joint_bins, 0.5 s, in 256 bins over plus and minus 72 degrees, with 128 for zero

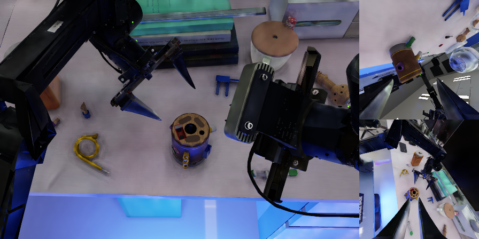R joints 43 60 71 -43 -12 -35, 218 -67 300, 48 69 -54, 87 -30 39, 17. L joints -19 144 136 -95 51 -40, 356 19 113, -46 -68 -57, 55 -72 42, 81. Camera 6 3 682, 48 1 -88, 0 -100 -1

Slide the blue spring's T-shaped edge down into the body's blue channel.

129 127 127 130 129 130 47 123 132 147 137 103 184 188
